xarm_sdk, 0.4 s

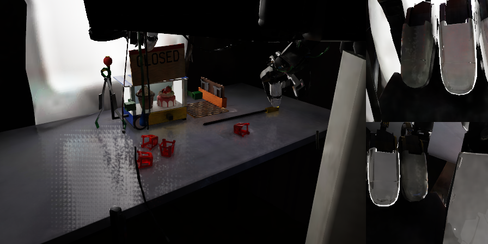R 354 -337 48, 20 25 -95, -78 63 0, 31, tips 41 99 68, 43 41 74, 27 74 5, 41 73 -7, 56 69 -19. L 523 90 265, -11 -64 -76, 98 -18 0, 4, tips 35 -88 70, 36 -58 72, 19 -74 13, 33 -75 -2, 47 -74 -14. Camera -288 583 412, 73 -56 -38, -61 -79 0
right.set_servo_cartesian([353.7, -337.2, 48.2, 179.9, 18.4, -128.9])
right.set_gripper_position(275)
right.move_thumb(40.9, 98.7, 68.1)
right.move_index(42.6, 41.1, 73.7)
right.move_middle(27.0, 73.9, 4.6)
right.move_ring(41.3, 72.6, -7.1)
right.move_little(56.3, 69.0, -18.9)
left.set_servo_cartesian([523.2, 90.5, 264.7, 179.7, 40.2, 79.5])
left.set_gripper_position(33)
left.move_thumb(35.3, -88.0, 69.7)
left.move_index(35.6, -57.5, 71.8)
left.move_middle(19.2, -73.9, 13.0)
left.move_ring(32.6, -75.1, -2.5)
left.move_little(46.8, -74.4, -14.4)

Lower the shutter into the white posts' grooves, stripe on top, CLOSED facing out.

right.set_servo_cartesian([362.5, -352.2, 50.1, 185.1, 13.3, -116.4])
right.set_gripper_position(347)
right.move_thumb(40.9, 99.0, 68.2)
right.move_index(42.6, 41.3, 73.7)
left.set_servo_cartesian([523.3, 90.6, 264.7, 179.6, 40.1, 79.5])
left.set_gripper_position(0)
left.move_thumb(35.3, -88.2, 69.7)
